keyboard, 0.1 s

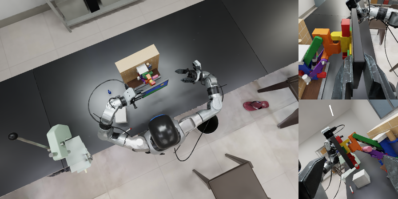R 161 913 340, -95 -32 -6, -25 59 77, 82. L -35 874 231, 85 26 45, 48 -4 -88, 12. Camera 1189, -1 98 22, 100 1 0

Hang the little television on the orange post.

L> f2 x12
